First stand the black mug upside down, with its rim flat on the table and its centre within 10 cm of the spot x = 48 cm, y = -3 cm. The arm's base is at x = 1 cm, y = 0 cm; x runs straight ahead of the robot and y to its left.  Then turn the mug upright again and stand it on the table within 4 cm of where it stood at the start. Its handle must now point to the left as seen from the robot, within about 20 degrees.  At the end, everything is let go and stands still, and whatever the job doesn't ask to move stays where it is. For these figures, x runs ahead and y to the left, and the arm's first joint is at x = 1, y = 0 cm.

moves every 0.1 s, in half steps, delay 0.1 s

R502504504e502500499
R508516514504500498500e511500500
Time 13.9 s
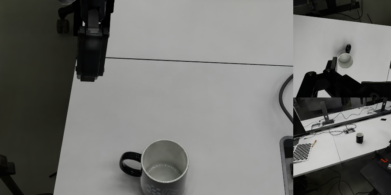C558 R484603333483598505496495600087e381506306

R515534531507502497500e523498499
R525558550513502495500e539498499
R530580568517504493500e554498499
R534600577519508494500e568498502
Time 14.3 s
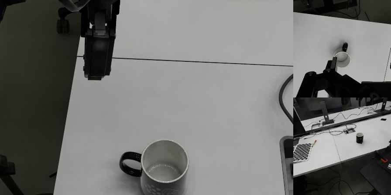C558 R486609339485599509495491599087e385506306

R534616581518512492500e578500511
R533628579516516491500e586504518
R528638573513520490500e590508530
R524644562508522488500e590512540
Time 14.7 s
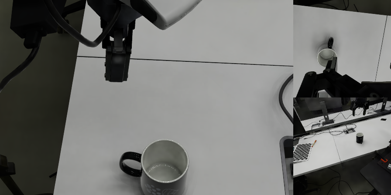C558 R491626351490598518500482598087e396506309

R520646542503524486500e587516553
R515644520497526482500e582520561
R512638497492528480500e574524569
R509626479486528476500e565528577
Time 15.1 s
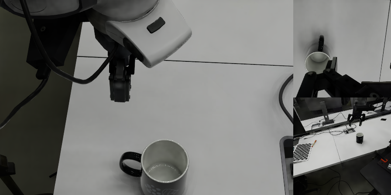C558 R493648355500598519510481598087e408508316

R507610460480526474500e552530584
R509590444477524471500e541532587
R512570430474522468500e531532585
R513550423474518468500e522532580
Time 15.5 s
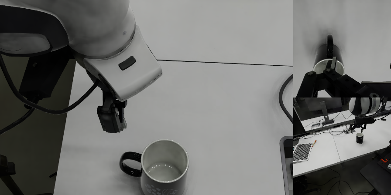C558 R493664349515598508519489598087e415512327

R514532425474514470500e515530572
R515518431476510473500e508526562
R514506444479506476500e503520549
R511500459486506482500e499514535
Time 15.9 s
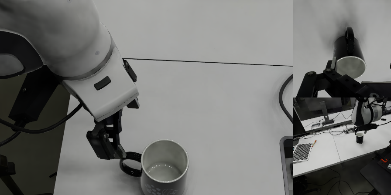C558 R494668339528596495523498597087e418516336

R507496475493504488500e500508520
R505496487497502493500
R505494491
R504494494
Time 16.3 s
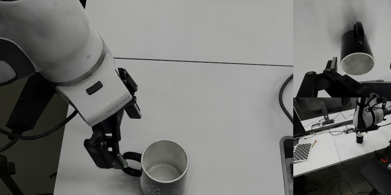C558 R495668337532594492524500597087e418517339

R502494495
R502494495
R500496496
R499498498
